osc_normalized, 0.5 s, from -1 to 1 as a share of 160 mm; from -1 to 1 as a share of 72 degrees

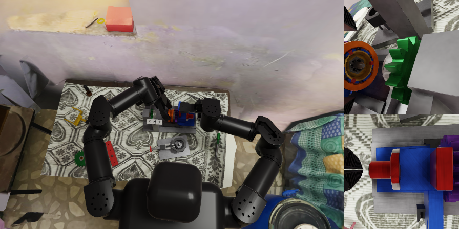R 448 -133 64, 0 0 -100, 100 1 0, 0. L 447 32 88, -43 -50 -75, 87 1 -50, 92. Camera 68 15 1243, 32 1 -95, 6 -100 1

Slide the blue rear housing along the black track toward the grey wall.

[0.000, 0.000, 0.000, 0.000, 0.000, 0.000, 1.00, 0.162, 0.403, 0.336, 0.068, -0.079, 0.066, -0.61]
